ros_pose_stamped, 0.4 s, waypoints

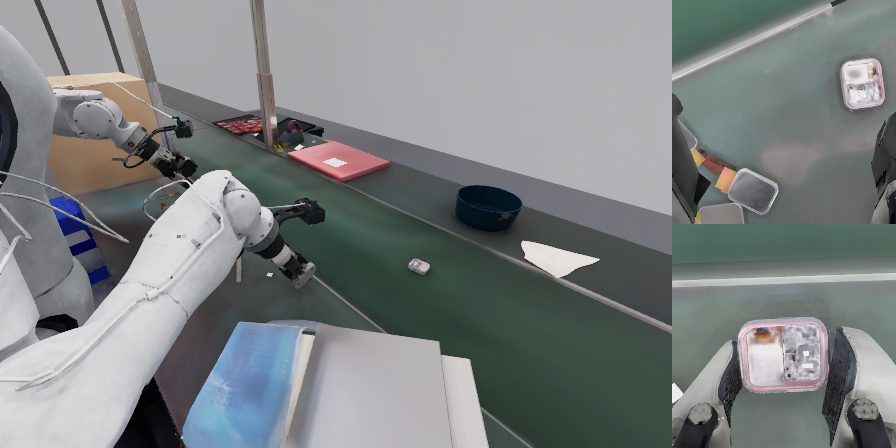R 401 -262 42, 52 -3 -85, -5 -100 0, 45. L 361 187 125, 61 -27 -74, -40 -91 1, 90. Camera 107 -687 484, 58 62 -53, 73 -68 1
right_pose: {position: {x: 0.4009, y: -0.2622, z: 0.0425}, orientation: {x: 0.962, y: -0.026, z: 0.273, w: 0.006}}
right_gripper: {position: 0.0450}
left_pose: {position: {x: 0.3605, y: 0.1867, z: 0.1252}, orientation: {x: 0.914, y: -0.192, z: 0.349, w: 0.076}}
left_gripper: {position: 0.0901}

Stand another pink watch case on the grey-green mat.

right_pose: {position: {x: 0.3829, y: -0.2645, z: 0.0336}, orientation: {x: 0.961, y: -0.033, z: 0.275, w: 0.011}}
right_gripper: {position: 0.0000}
left_pose: {position: {x: 0.3609, y: 0.1875, z: 0.1258}, orientation: {x: 0.914, y: -0.192, z: 0.349, w: 0.076}}
left_gripper: {position: 0.0905}
